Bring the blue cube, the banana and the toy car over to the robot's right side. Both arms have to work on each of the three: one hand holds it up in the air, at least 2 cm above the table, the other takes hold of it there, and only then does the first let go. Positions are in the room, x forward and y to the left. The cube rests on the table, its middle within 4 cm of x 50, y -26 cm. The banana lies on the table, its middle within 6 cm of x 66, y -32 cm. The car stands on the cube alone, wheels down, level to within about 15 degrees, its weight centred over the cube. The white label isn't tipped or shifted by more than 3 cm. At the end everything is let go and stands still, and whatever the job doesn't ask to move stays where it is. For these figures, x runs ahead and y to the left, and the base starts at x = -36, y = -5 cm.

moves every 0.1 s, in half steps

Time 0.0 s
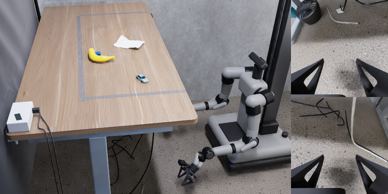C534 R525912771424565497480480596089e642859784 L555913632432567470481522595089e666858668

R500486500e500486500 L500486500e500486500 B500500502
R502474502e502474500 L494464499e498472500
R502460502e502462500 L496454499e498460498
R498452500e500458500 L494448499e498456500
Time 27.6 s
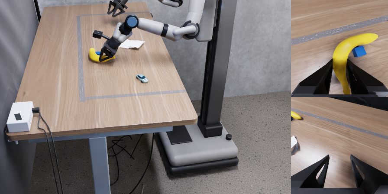C534 R446686754438567459445500583057e547675799 L444700639438578507510500599037e553663643

R504476460502486500500 L478394497
R506472454502484498500e468470516 L476390534499516506490
R506468450500484498500e464464517 L484408574499534504490
R504466452504484499500 L499454612500548500490
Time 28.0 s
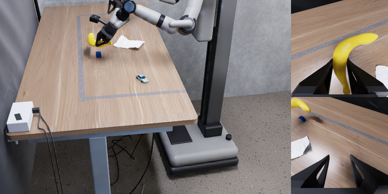C534 R448681743445568452435501576057e542670801 L440684650439577517526499597037e549656640

R504468452504484499500 L507478610500548500490
R504468450502484498500 L509484614500548502490
R504470452502484498500 L508482616500548502490
R505474456502486498500e465458511 L504478615499548504490
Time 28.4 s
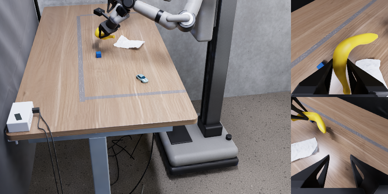C534 R450676733452570447427501568057e535665801 L443684675450577538558497582037e547650638

R507474458500486498500e467454513 L502478609499548504490
R498476473503492503500 L500480596499542504490
R497478475502492502500 L501482584497536503490
R499482477502494500500 L498480569499528504490
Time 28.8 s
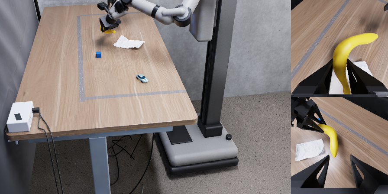C534 R451673727456571445422501563057e530659802 L445684693462577551578498562037e543644639

R498484481502494500500e479464510 L498482557500524502490
R499488487e487470512 L495484525500512502490
R493492503 L494488507
R492496507 L495488497
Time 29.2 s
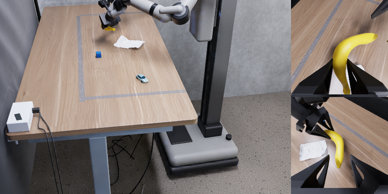C534 R452672723459571443420502560057e527656803 L445683699466577554583498556037e541643641

R495498505 L495488497
R495498505 L494488499
R495498505 L494488499
R495498505 L496490497
R497498504 L498494500
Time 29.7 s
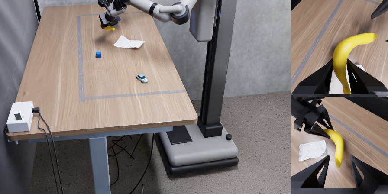C534 R452672724459571443420502560057e528656803 L445683699466577554583498556037e541642641

R497498504 L498496500
L500496500
hold
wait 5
R493512486
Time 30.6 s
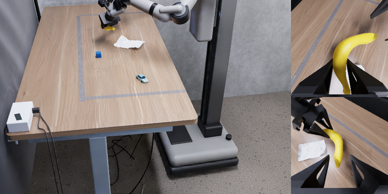C534 R451672724458571444421501561057e527656803 L445682699466577554583498556036e540642641

R485528472
R487532467
R486524468
R483514474
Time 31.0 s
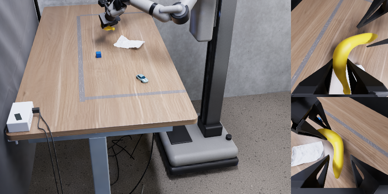C534 R448678720458572444421501561057e526656800 L445682699466577554583498556036e540642641

R486514477e488488491
R492508482e489488494
R495504487
R498500489
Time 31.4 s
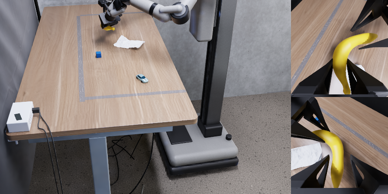C534 R446681717457572445421500561057e524655799 L445682699466577554583498556036e540642641

R502498492
R501494494
R501496494
R501496494498500500460
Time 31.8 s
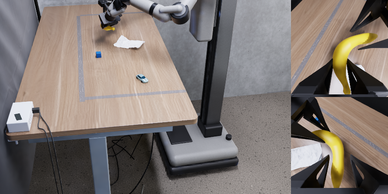C534 R445682717458572444421501561051e524655798 L445682699466577554583498556036e540642641

R503496495498500500460
R503496496500500498460
R500496500500500500472
R500496500500500500473
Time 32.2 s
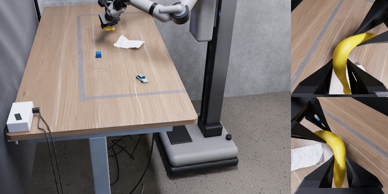C534 R446682716458571444421501561028e524656798 L444682699465577553583499556036e540642641

R500498500500500500473
R500498500500500500473
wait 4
L500498500500500500526
L500496500500500500526
L500496500500500500524
L498498500500498502506
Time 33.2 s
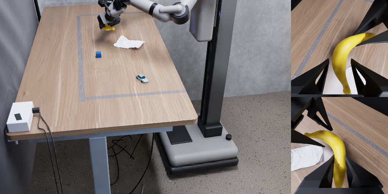C534 R446682716458571444421501561028e524656798 L445682699466577554583498556060e540642641

hold
L498496500
L496496499
L505468487500500500493
L514440474500500500493
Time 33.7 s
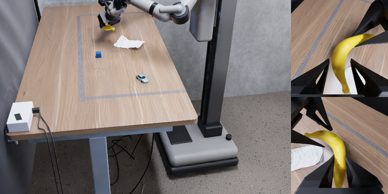C534 R446682716458571444421501561027e524656798 L445681699465577554583498555059e540642641

L512428441490508498500
L503434409481514494500
R486502530500512500490 L485478385468524489500
R470506557500522500490 L474522378460530487500
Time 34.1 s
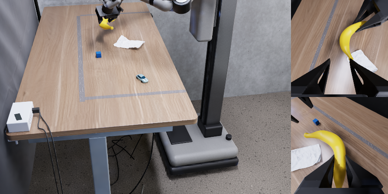C534 R443681720454570446424500565027e525656798 L445671680476586545590502544054e540626636

R452510590500534500490 L473542378456532485500
R451522604499538496490 L473540388459534483500
R442524621500544498490 L474536411464532486500
R442524616498544498490 L476534423470528487500
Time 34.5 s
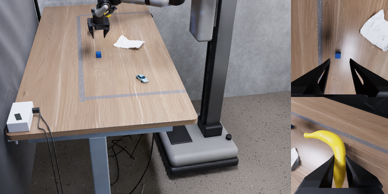C534 R432683739442570459442499581027e528660799 L440680658491596525596502526054e535620641

R450536598498538498490 L485542458481518492500
R458546583498532498490 L492544482493508496500
R476554544498518500490e513530476 L495526503
R489554522498508500490e517530477 L499514504e491492514
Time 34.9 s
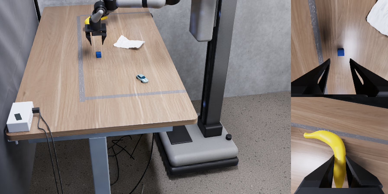C534 R423693758435571474462499593027e530664796 L438688652497598517598500517054e530621647

R502534492 L500504500e494488509
R504512493
R501498494 L495492503
R499494494 L497494503
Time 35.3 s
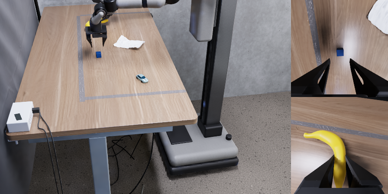C534 R424697758436572474462501593027e531667795 L439690652498599517598499518054e530620648

R499494494 L498494502
R499494494 L498494500
R499496496
R499496496
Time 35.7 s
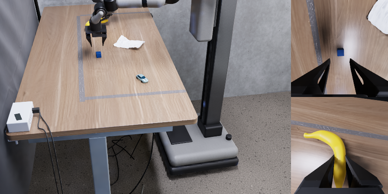C534 R424697757436572473462501593027e531667795 L439689652498599517598499517054e530620648

R500496498
R500496498
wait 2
R500504500 L501520504498496498500
R500510498500502500490 L502542509498492498500
R500514498 L504550511500492498500
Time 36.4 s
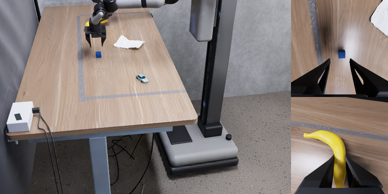C534 R424697756435571472462501592027e531667795 L437690653496599517598501519054e529621649

R500518500 L509554506500494498500
R499516504502504500490 L509548498498494498500
R501516504e507514485 L507540497
R502514502e507514485 L506530501
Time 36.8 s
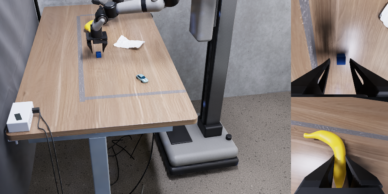C534 R423699756434570474463500593027e532668793 L438699654496599516598500522054e528624651

R504512499 L504524501
R502504502 L503514497
L502508498
hold
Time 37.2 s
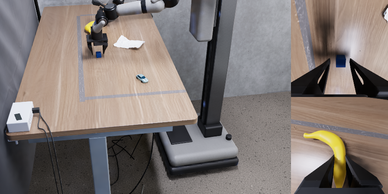C534 R423700756434570474463500593027e532669792 L438701654496599516597500523054e528626651

hold
hold
hold
hold
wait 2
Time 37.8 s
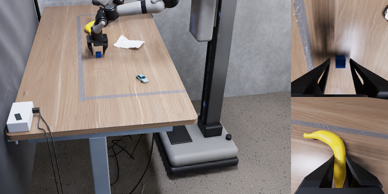C534 R423701756434570474463500593027e532669792 L439702654497599516597500523054e528626651

hold
hold
R500498500500500500528 L500498500500500500460
R500498500500500500528 L500496500500500500460
R500498500500500500525 L500496500500500500460
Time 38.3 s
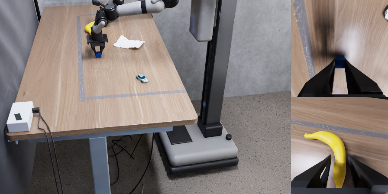C534 R423701756434571474463500593050e532669792 L439702654497599516597500523024e528626651

R500498500500500500507 L500496500500500500477
L500496500500500500477
L500496500500500500477
hold
R508470502 L500474500
R513444505 L500450500
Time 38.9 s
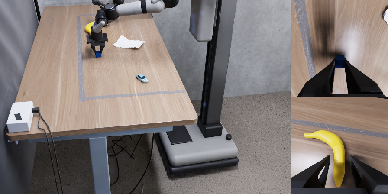C534 R424699756435571474463501593053e532669792 L438701655497599517597500522024e529625650

R522410492492494500500 L504418509507504506490
R530396484486490497500 L507392508512504511490
R533416460477478493500 L518410512524506520490
R532444435467468491500 L524438520535510526490
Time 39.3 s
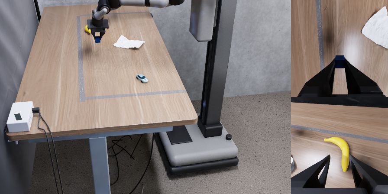C534 R430682751441569458454514588053e531668794 L439682661486594531598508517024e536620640

R535468430464466486500 L532470523538510531490
R534472434464468486500 L534488522541510529490
R532474435464468486500 L534486524541510529490
R531466433462466488500 L528480531541510529490
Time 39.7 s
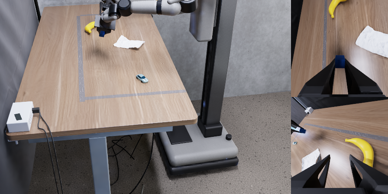C534 R437679738461559429439541568053e530665797 L444677667471576558596526514024e548626629

R531468433462466488500e486466519 L529480537541512529490
R533470433464466488500e485468515 L529482535541512529490
R532468437464468486500 L530482533543510529490
R532466435464468486500 L529482535542512531490
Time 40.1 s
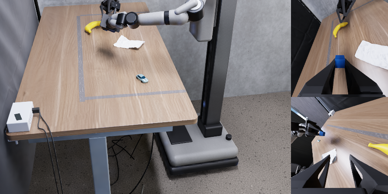C534 R444674725485540410432562539053e527660798 L449672675463548580589543516024e555634626

R533464431462468488500 L529480539542512531490
R533464431462466488500 L529480539543512529490
R533464431462466488500 L527478538543512529490
R530464435463468490500 L524478540543512529490
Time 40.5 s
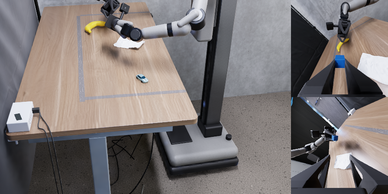C534 R451669711510514402434575504053e523658795 L455667682463515592579557522024e558646629

R525466442467472491500 L523480538539510527490
R523472448471476492500 L523482536536510524490
R517474457477480493500 L519486526529508518490
R514478464481484494500 L512488521521508515490
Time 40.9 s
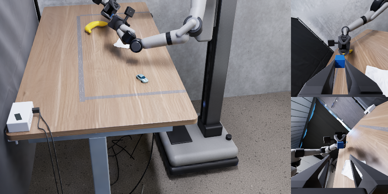C534 R456665702526494404440578479053e519657789 L459664688469488594571563531024e556656636

R506484481490492498500 L506492511510504508490
R502490492 L501492504e500512510
R500494498
R500494498
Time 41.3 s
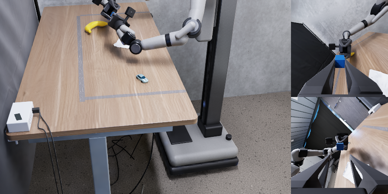C534 R456664701528491404442577476053e518657787 L459662689470482594569563534024e556659638

R500494498 L504504503
R498494498 L502502502
R498494498
R500496498
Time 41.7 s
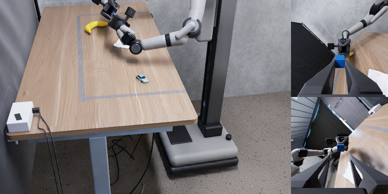C534 R456663700528491404441577476053e517656787 L459663689470483594570563533024e556659638

hold
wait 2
R504498480
R508498463
R510496453
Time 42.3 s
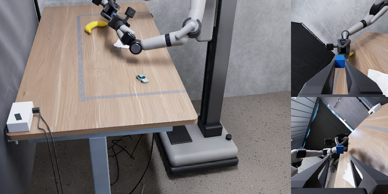C534 R457664697528492404441577476053e517657785 L459663689470483594570563533024e556659638

R511492457500498500500
R509494467
R506496471
R505496478
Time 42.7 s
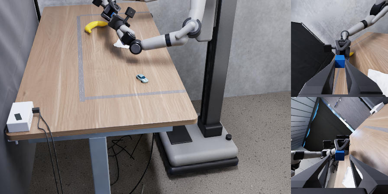C534 R458663691528491404440576475053e517658782 L459663689470483594570563533024e556659638

R506496481
R504496491
R503496495
hold
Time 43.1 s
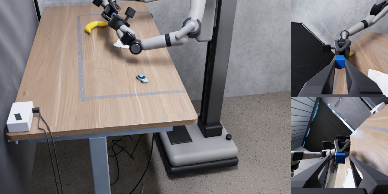C534 R459662689528492405440576475053e517658781 L459663689470483594570563533024e556659638

hold
R500500498502500500460
R500500498502500498460
R500498500500500500460
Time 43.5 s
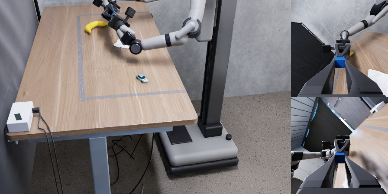C534 R459663689528492404440576476024e517658781 L459663689470484594570563533024e556659638

R500498500500500500477
R500496500500500500477
R500496500500500500477
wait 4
L500498500500500500533
L500498500500500500533
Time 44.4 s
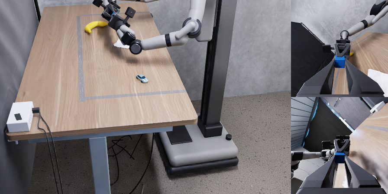C534 R459663689528492404440577476024e517658781 L459663689470484594570563533037e556659638

L500496500500500500529
L500498500500500500509
L500498500
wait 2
L510502471
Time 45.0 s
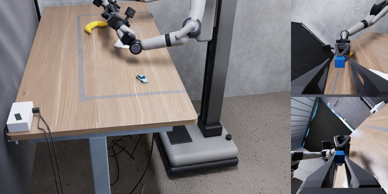C534 R459663688528492404440576476024e517658781 L459663689470484594570563533055e556659638

L518508443
R494504529505500503490 L532518405494494489500
R488508557509500506490 L541528384488490477500
R495518574526496514490 L551532374484486468500
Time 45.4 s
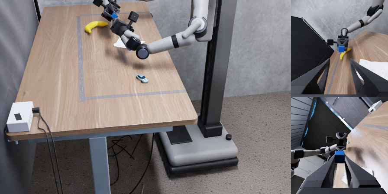C534 R458665693528495404440577478024e517657783 L464665674467488594573559533055e562655632

R499520573538494522490 L553530374481484463500
R507516565543492529490 L555530373479484461500
R512520562545492528490 L555530371479482461500e563420454
R512528562548494526490 L557532375479482461500e554424464
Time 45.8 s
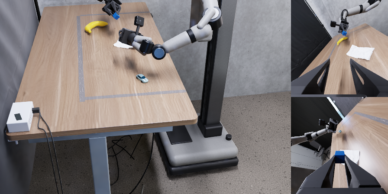C534 R460670707530531410426567498024e517647795 L475672646455512588583542537055e576639619

R505528562549496529490 L558534375480484459500
R505524562549494529490 L557530375482484459500
R508524561547494528490 L555526371481484461500
R505522562547494528490 L557530371479484461500
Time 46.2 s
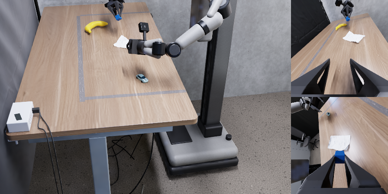C534 R462676718525564427414550515024e518637803 L486678621452536580588523542055e582627616

R507524565547494528490 L557530373481484461500
R505522564547494528490 L553524374481482461500
R503522564547494530490 L553522374481482463500
R504524562547494530490 L545520389482486468500
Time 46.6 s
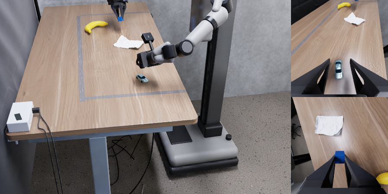C534 R464683730513588454406526523024e520628807 L498685595456559568586505551055e582623615

R505526562547494528490 L536522403485488472500
R505534556542496525490 L519536449493494484500
R502540549536496522490 L508548481500498492500
R500546531523498515490 L500532500
